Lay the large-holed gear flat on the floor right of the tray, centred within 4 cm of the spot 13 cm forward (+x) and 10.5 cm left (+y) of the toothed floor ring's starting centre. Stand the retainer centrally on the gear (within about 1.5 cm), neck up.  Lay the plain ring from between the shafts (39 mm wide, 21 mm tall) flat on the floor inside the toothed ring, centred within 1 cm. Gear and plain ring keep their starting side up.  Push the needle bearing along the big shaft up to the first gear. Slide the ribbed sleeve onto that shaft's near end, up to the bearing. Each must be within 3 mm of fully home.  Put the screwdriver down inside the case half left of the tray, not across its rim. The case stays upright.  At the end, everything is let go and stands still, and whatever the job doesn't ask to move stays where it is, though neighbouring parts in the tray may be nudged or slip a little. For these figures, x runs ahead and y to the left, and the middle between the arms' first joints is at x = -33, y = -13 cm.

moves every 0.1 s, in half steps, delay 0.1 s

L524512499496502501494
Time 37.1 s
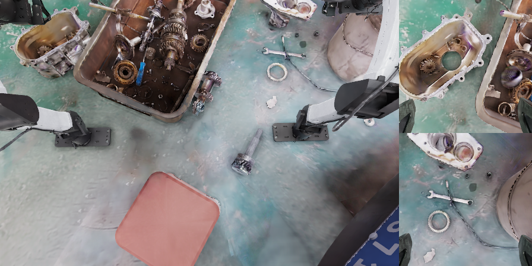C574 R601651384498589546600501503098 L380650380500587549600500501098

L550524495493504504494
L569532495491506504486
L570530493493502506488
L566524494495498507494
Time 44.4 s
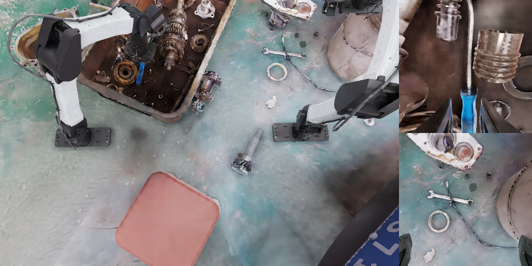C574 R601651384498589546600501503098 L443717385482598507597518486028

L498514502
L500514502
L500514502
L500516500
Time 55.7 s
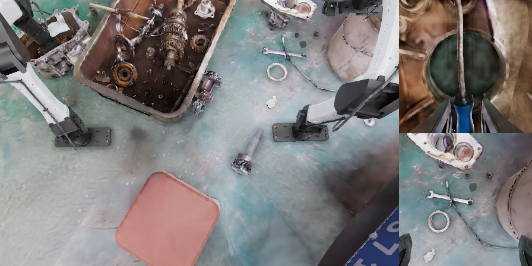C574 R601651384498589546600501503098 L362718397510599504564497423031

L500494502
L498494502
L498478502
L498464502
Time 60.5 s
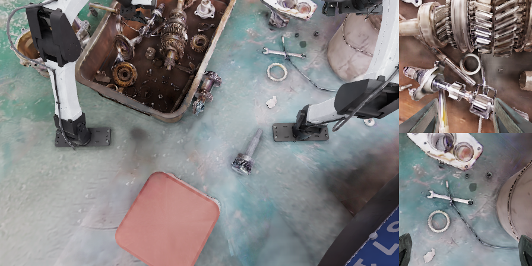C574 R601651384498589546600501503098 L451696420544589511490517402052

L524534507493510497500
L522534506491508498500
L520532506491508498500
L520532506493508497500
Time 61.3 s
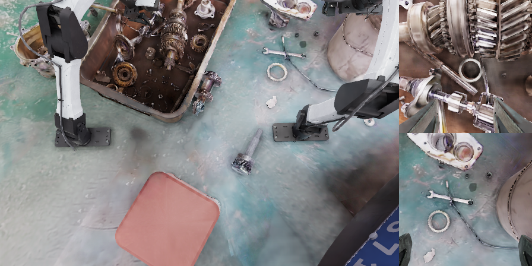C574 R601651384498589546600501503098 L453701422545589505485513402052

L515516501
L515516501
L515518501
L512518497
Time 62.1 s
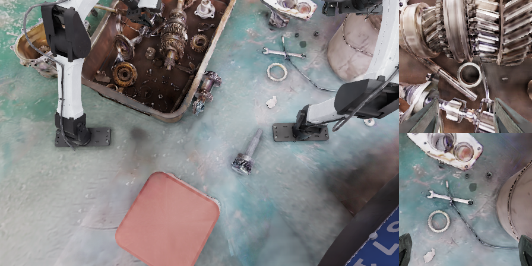C574 R601651384498589546600501503098 L455703422545589503483512402053

hold
hold
L508516500494500501500
L516532501488500503500
L516530501490500502500
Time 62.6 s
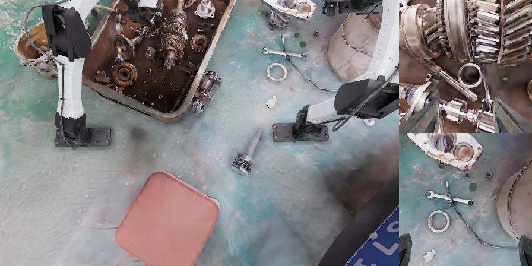C574 R601651384498589546600501503098 L456704422545589501483510402053

L516532499490500502500
L514522499492498500500
L515520503494498499500
L512520499494496499500
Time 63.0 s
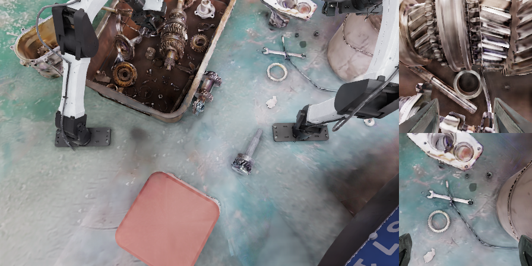C574 R601651384498589546600501503098 L458710422544590496481505402053

L510518498494496501500
L508516498496496501500
L508516500
L506518501
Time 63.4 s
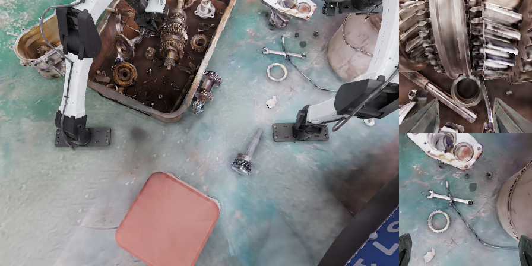C574 R601651384498589546600501503098 L460712422544590494481503402053

L506522499
L503522495494496501500
L498522492492496502500
L498520492492496502500
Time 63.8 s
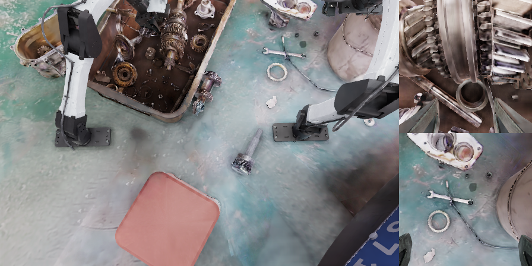C574 R601651384498589546600501503098 L461713423545589496482505402053

L498514492494498501500
L498512492494498501500
L496512493494498501500
L497510495494498501500
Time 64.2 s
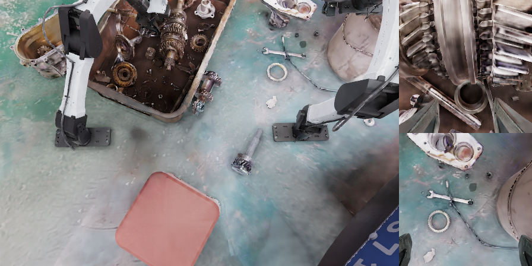C574 R601651384498589546600501503098 L461714423545589495482504402053

L497508495
L498506498
hold
hold
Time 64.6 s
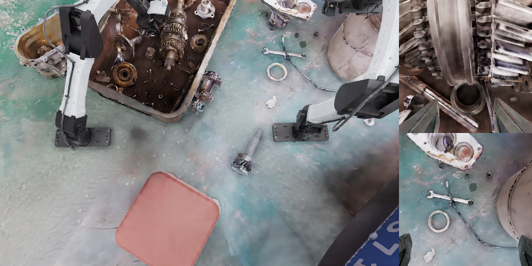C574 R601651384498589546600501503098 L461715422544589493482501402053

L500504498
L502510500
L502516498
L504518501
L504514499
L506512501
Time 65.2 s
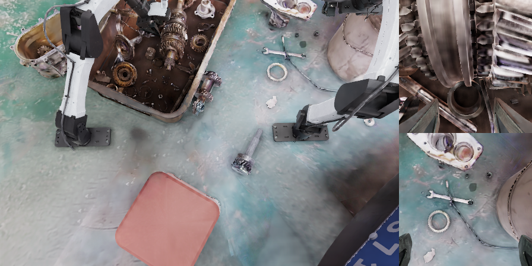C574 R601651384498589546600501503098 L461717421544589493483500401053

L506516499
L508514498
L506516499
L502516502
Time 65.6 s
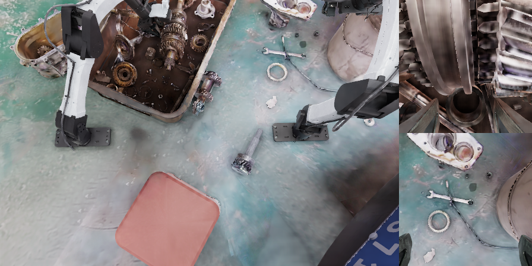C574 R601651384498589546600501503098 L462719421545589493483500402053

L502514502
L500514500
L498512500
L498512500
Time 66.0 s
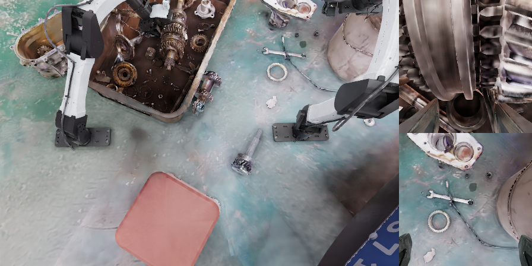C574 R601651384498589546600501503098 L462719421545589493483501402053

L496510501
L496510501
L496510501
L494508501
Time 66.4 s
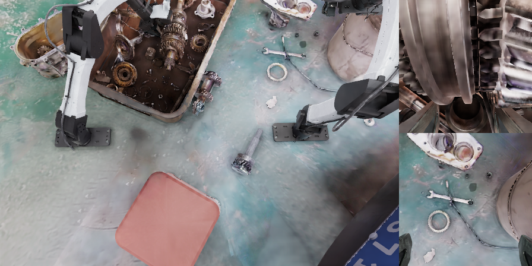C574 R601651384498589546600501503098 L463720421546589493483501402053

L493506504
L493506504
L493504504
L495504503
L495504503
L494504501
L496504501
L498504500
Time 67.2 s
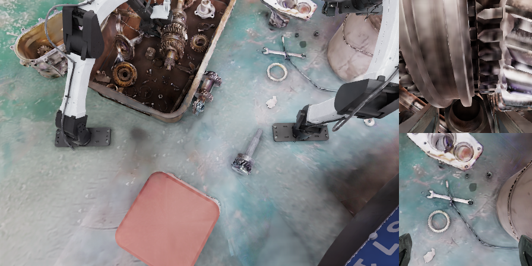C574 R601651384498589546600501503098 L463720421545589493482501402053

hold
hold
hold
L500502500500500502494
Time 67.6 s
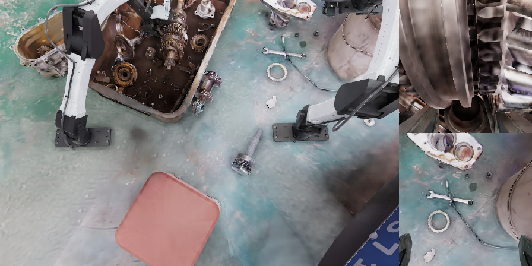C574 R601651384498589546600501503098 L463720421545589493482501402053

L500502500500500500494
L498500500500500500488
L500498502502500500488
L501496504502500500488
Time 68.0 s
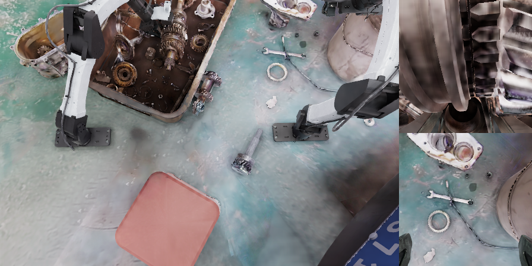C574 R601651384498589546600501503098 L463721420544589492482500402042

L500496500502500500488
L500496500502500500488
L500498500500500500488
L500498500500500500494
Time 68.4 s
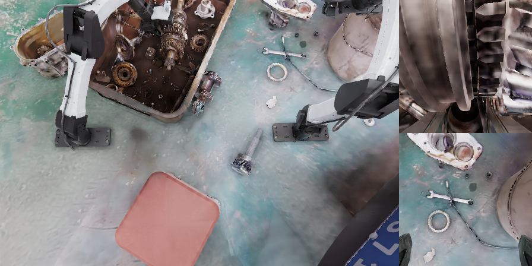C574 R601651384498589546600501503098 L463721421544589493482501402038

L500498500502500500494
L498492500502500500494
L496486501500500500504
L492476502
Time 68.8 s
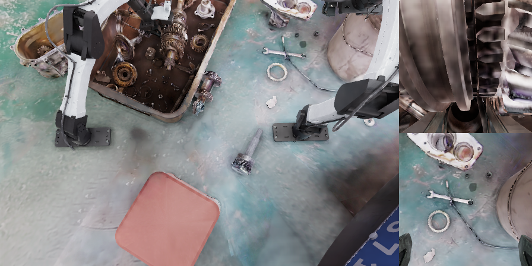C574 R601651384498589546600501503098 L463721421544589493482501402038

L491466504504500499500
L490452508508500498500
L486438509510498498500
L479414507516494497500
L474392504521492495500
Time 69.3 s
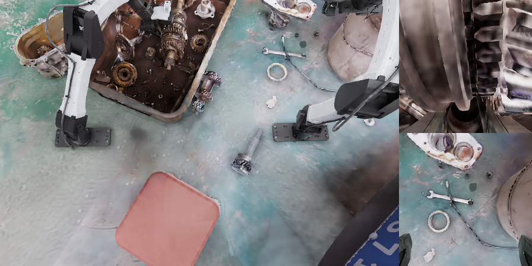C574 R601651384498589546600501503098 L463721421544589493482501402038

L468360495527482494500
L464330494533474491500
L472340504530476489500
L484358512524482487500
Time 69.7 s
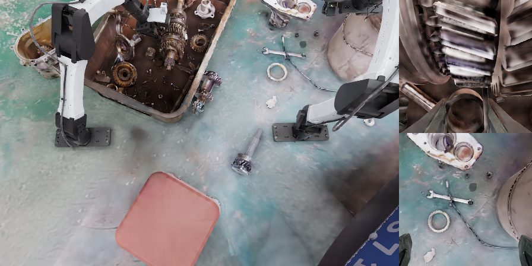C574 R601651384498589546600501503098 L459715417541591500486506401038

L496360501521476485500
L502356483519466484500
L519336467517456482500
L524346478516466480500
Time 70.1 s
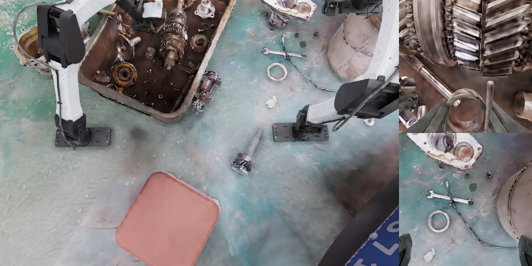C574 R601651384498589546600501503098 L456706415540591510498512401038

L544348468511464477500
L560374454503464477500
L571384442501464475500
L568392444501472475500
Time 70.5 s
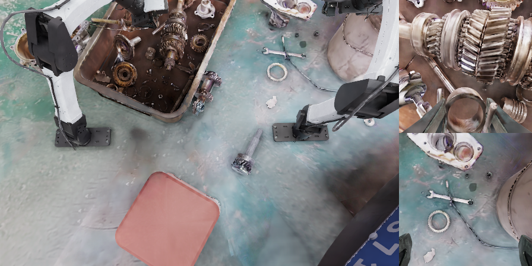C574 R601651384498589546600501503098 L460695412538590520514515402038

L570404446500478473500
L576416447502480473500
L580430444501484475500
L583440437497488476500
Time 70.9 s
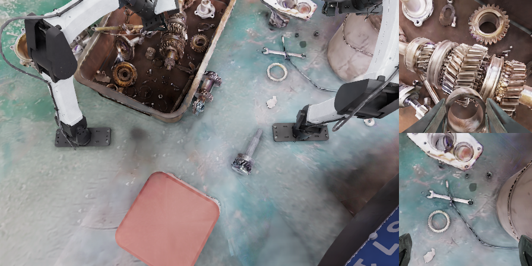C574 R601651384498589546600501503098 L471690404541588523525514404038

L579442440497488476500
L579442440497488478500
L554442456498490480500
L556444457500490480500
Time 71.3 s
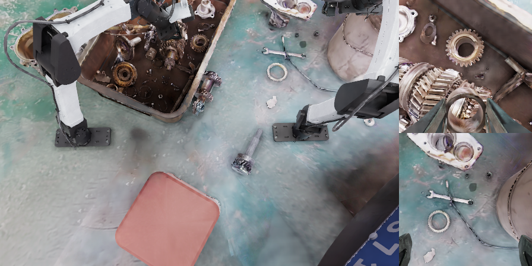C574 R601651384498589546600501503098 L483690395544587522529510405038

L564446457500490480500
L576450445498490480500
L561452452498494482500
L562454458496492480500
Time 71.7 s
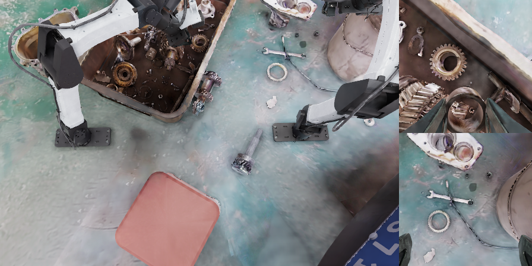C574 R601651384498589546600501503098 L492689389546586523532508406038

L567458461496492480500
L582460454496492480500
L570456462496494480500
L570458462498494480500
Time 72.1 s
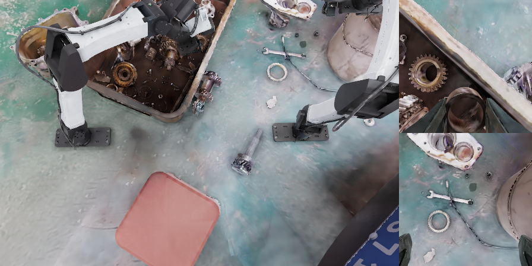C574 R601651384498589546600501503098 L500691382547585522535504406038

L574460463500494480500
L583466459500494480500
L585480451499498484500
L582490454499500486500
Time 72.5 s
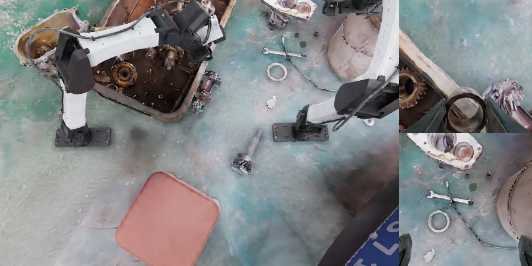C574 R601651384498589546600501503098 L510693376549584522537503407038

L579494458499500486500
L576504455497502486500
L572502456497502488500
L568488463499502486500
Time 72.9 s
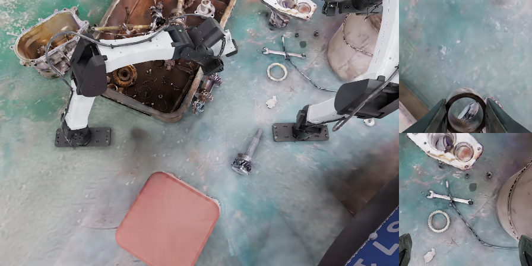C574 R601651384498589546600501503098 L519702369549585520535502407038

L563472472501500484500
L549458481501500484500
L545458482501500485500
L545458482501500485500
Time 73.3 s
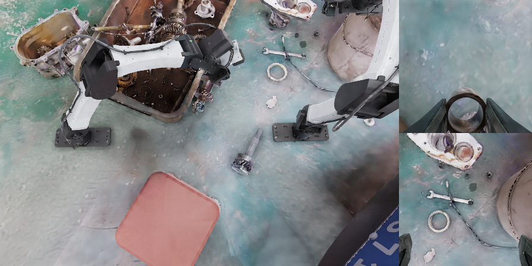C574 R601651384498589546600501503098 L525707366549585520535502406038

L544462478499502486500
L540462479499502486500
L539460483499502484500
L540456485501502484500
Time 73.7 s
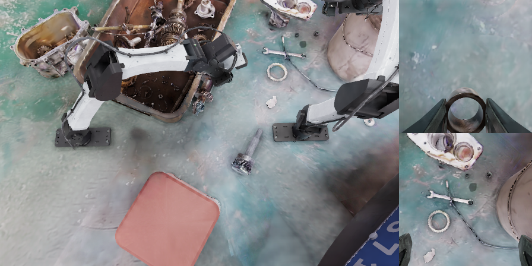C574 R601651384498589546600501503098 L527709364548585520535502406038

L541456483501502484500
L541456483501502485500
L537452484499502486500
L532448489499500486500
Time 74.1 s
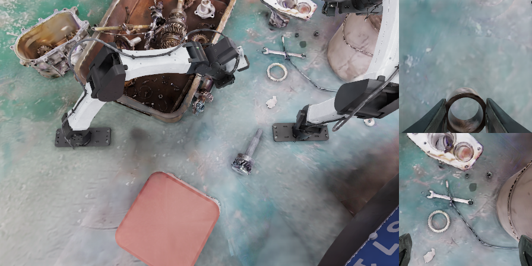C574 R601651384498589546600501503098 L529711363549585520534502406038

L527448490499500486500
L525448491499500486500
L525450491499502486500
L525450491499502486500
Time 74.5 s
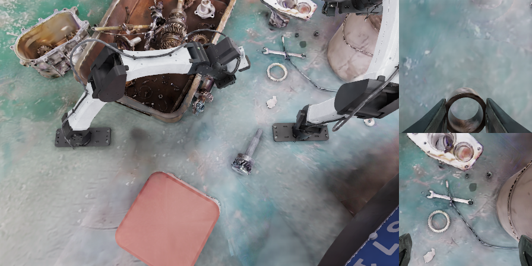C574 R601651384498589546600501503098 L530711363549585520535502406038

L522454489499502488500
L514466491500502490500
L509476492499502494500
L503480497
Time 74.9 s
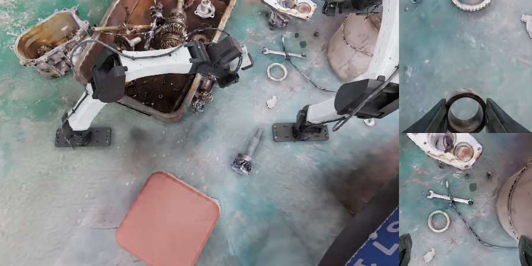C574 R601651384498589546600501503098 L532707362552583521535501406038

L504480499
L502484498
L500488500
L498490500
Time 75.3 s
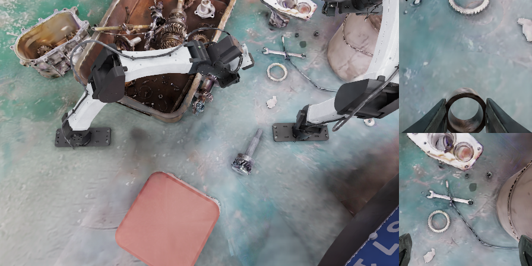C574 R601651384498589546600501503098 L533706361553582520534501406038

L498488500
L498490502
L498490502
L498492502
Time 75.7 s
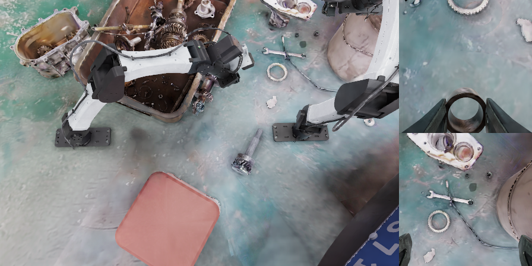C574 R601651384498589546600501503098 L533706361554582519534500406038

L498496502
hold
hold
hold
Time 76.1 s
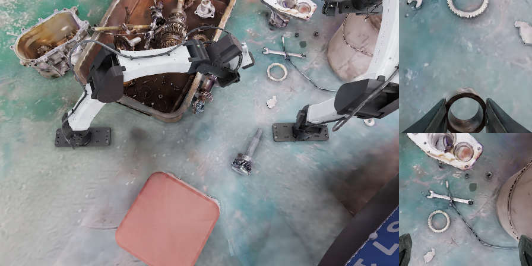C574 R601651384498589546600501503098 L533705361554582520534500406038

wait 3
L513516505
L526528509
L545548517
L549582518
L531602512496500511500
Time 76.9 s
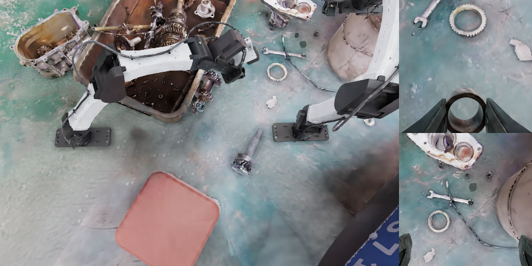C574 R601651384498589546600501503098 L539700363559578521534500406038

L524604509495500513500
L524586509498500509500
L529572510
L516566507497500507500
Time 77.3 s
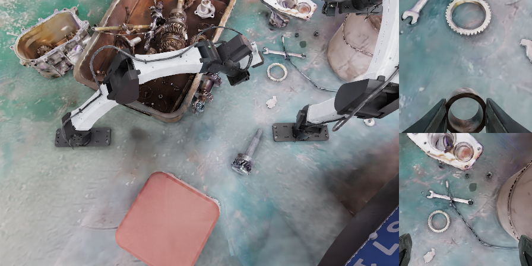C574 R601651384498589546600501503098 L543709365557580521534500406038

L511570504498500509500
L506572501498500509500
L505574503498500509500
L502576502498500509500
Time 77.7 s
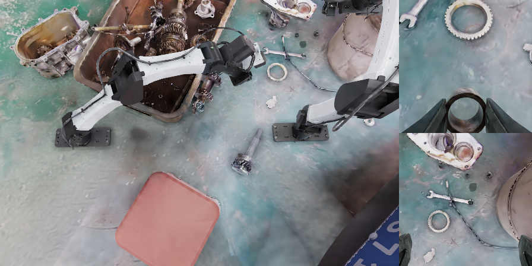C574 R601651384498589546600501503098 L545711366557580521534500406038

L502576502498500509500
L502570502498498509500
L500572500498500509500
L500570500497500507500
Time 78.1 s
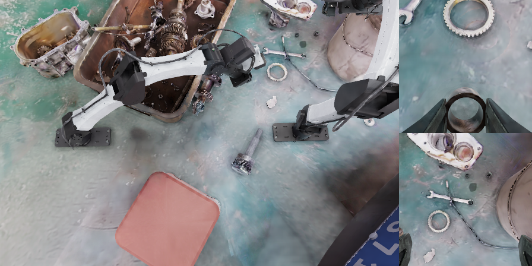C574 R601651384498589546600501503098 L546713366557580521534500406038

L498566500497500507500
L493570497496500511500
L489574498497500513500
L491572498496500511500
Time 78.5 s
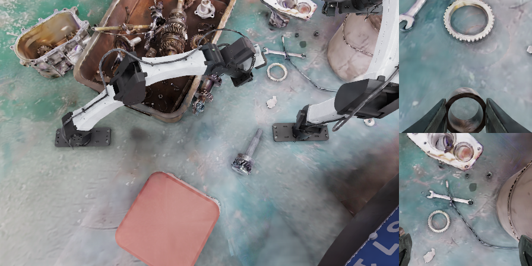C574 R601651384498589546600501503098 L547713366558578521534500406038

L491574496497500513500
L491566496496500511500
L491548498498500509500
L494522499
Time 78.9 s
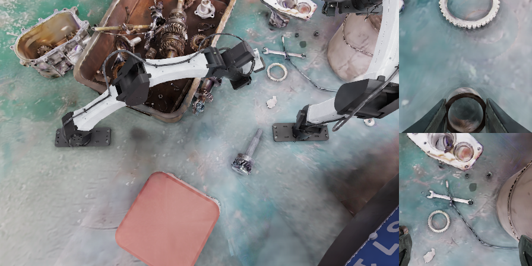C574 R601651384498589546600501503098 L546720366555581520534500406038

L498510498
L496510499
L496510499
L496510499
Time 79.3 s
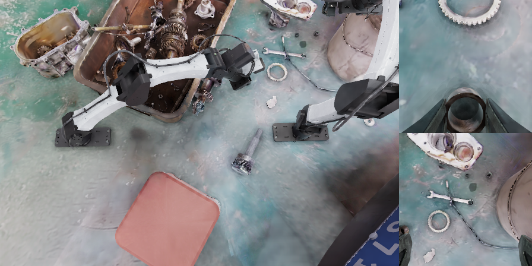C574 R601651384498589546600501503098 L546721366555581520534500406038

L496510499
L496510499
L496510499
L496510499
L496510499
L496510499
L496506499
L496504499
L496498499498498502508
L496492499
L496486499498500502514
L498478498498500502507
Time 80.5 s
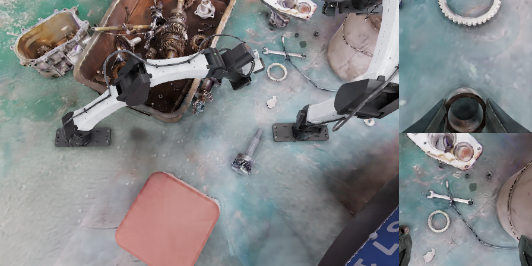C574 R601651384498589546600501503098 L545721366554582520534500406041

L504458501
L511438506503500493500
L513414505504500489500
L513400505504498489500
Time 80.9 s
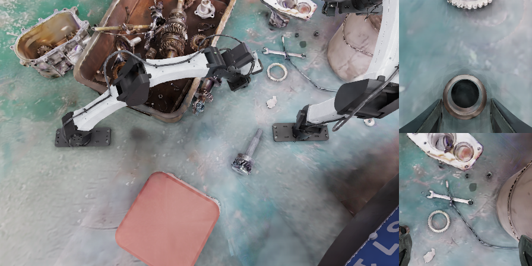C574 R601651384498589546600501503098 L543721365550585518534500406045

L498388498504496491500
L491372498504496489500
L489390496504496489500
R495504497 L482366494505492487500
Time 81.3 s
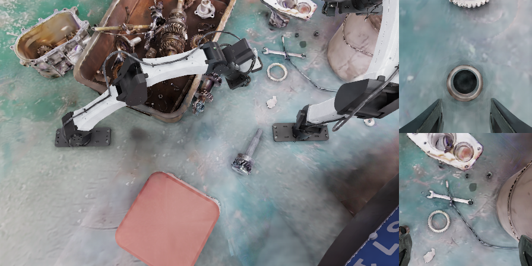C574 R601651384498589546600501503098 L540716364546587517534500406045

R489508494 L467354491505488487500
R486510493498500500500 L456356487504486491500
R466520483496500499491 L447368491504478491500
R447528473494500499491 L440386497504472491500
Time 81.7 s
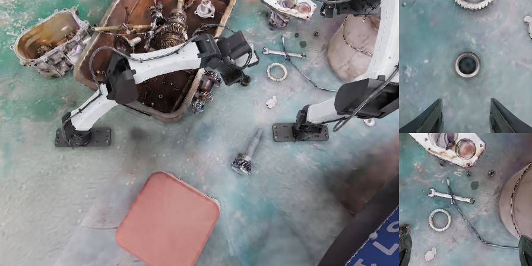C574 R600653384497590544600502503096 L534705362544588518538500408045

R449528472494502499495 L445404500505472493500
R451530472495504497490 L448414507504470491500
R449536470495506497490 L447424511504468491500
R441540466493506497495 L442428515504464491500
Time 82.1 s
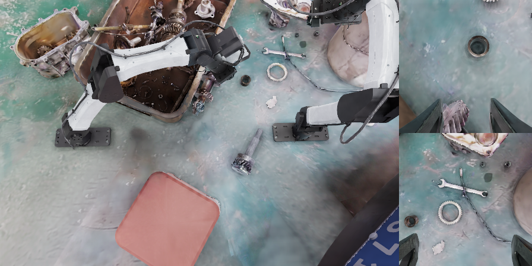C574 R589658380495592540600502508083 L524698362539589523549500413045

R462526476495508497500 L459428517506470489500
R464528477496510499490 L458424521508468488505
R458536476495508497490 L452426523508466488505
R444544469493506497495 L442428523508462488500
